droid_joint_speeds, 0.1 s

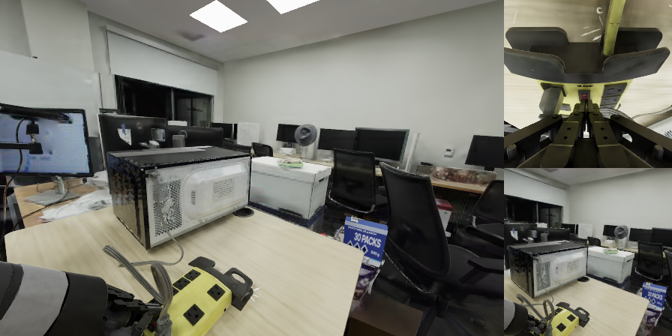R joints -265 -79 153 -166 -45 93, 332 -269 69, 70 4 -71, -5 100 1, 1. Camera 223 -531 376, 80 56 -22, 59 -81 6

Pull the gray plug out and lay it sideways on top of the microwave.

[-0.18, -0.26, 0.03, 0.43, 0.00, -0.26, 1.00]
